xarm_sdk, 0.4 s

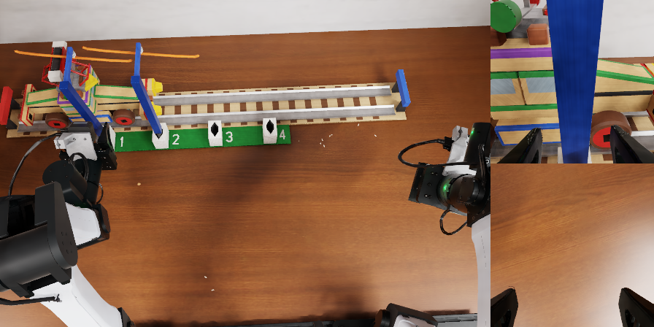R 250 -333 191, 36 -13 -92, -33 -94 0, 68. L 448 337 98, 99 -1 -16, -1 -100 1, 46. Camera 29 22 899, 37 -1 -93, -4 -100 0
right.set_servo_cartesian([250.0, -333.5, 190.7, 179.7, -22.4, -19.1])
right.set_gripper_position(621)
left.set_servo_cartesian([447.6, 337.1, 98.2, 178.0, -80.7, 1.3])
left.set_gripper_position(420)

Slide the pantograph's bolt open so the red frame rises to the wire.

right.set_servo_cartesian([249.9, -333.2, 191.0, 179.7, -22.4, -19.0])
right.set_gripper_position(622)
left.set_servo_cartesian([459.3, 339.1, 91.9, 178.5, -79.9, 2.1])
left.set_gripper_position(388)
